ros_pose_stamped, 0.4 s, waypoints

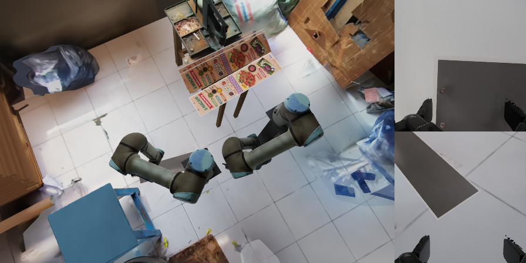R 35 38 98, 53 34 -77, 58 -82 3, 87. L 268 613 14, 0 -5 -100, -23 -97 5, 88. Camera -208 429 2247, 24 -14 -96, -52 -86 0
right_pose: {position: {x: 0.0345, y: 0.0377, z: 0.0983}, orientation: {x: -0.896, y: -0.291, z: -0.324, w: 0.086}}
right_gripper: {position: 0.0869}
left_pose: {position: {x: 0.2685, y: 0.6129, z: 0.0141}, orientation: {x: 0.993, y: -0.114, z: 0.002, w: 0.027}}
left_gripper: {position: 0.0876}

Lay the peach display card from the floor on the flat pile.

right_pose: {position: {x: 0.0788, y: 0.0718, z: 0.0694}, orientation: {x: -0.898, y: -0.280, z: -0.324, w: 0.102}}
right_gripper: {position: 0.0876}
left_pose: {position: {x: 0.2686, y: 0.6132, z: 0.0144}, orientation: {x: 0.993, y: -0.114, z: 0.001, w: 0.027}}
